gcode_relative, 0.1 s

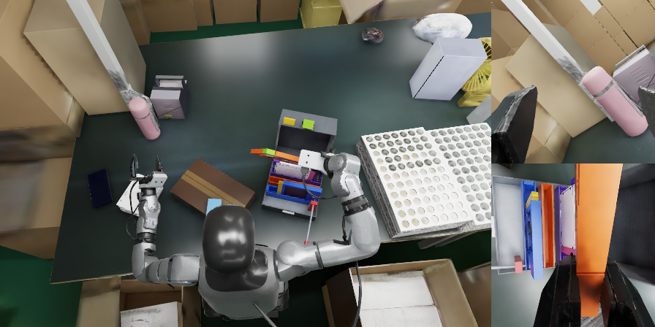R 299 -242 294, 48 27 -83, 87 -27 42, 14. L 386 309 235, 95 7 30, 26 -70 -67, 78. Camera -131 -30 1120, 47 0 -88, -5 -100 -2

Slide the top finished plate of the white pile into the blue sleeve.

T1 G91 G1 X-0.5 Y-3.1 Z-2.7 A-0.3 B1.0 C-0.3 S0.0
T2 G91 G1 X0.4 Y2.9 Z-0.9 A-0.6 B0.0 C0.6 S77.9
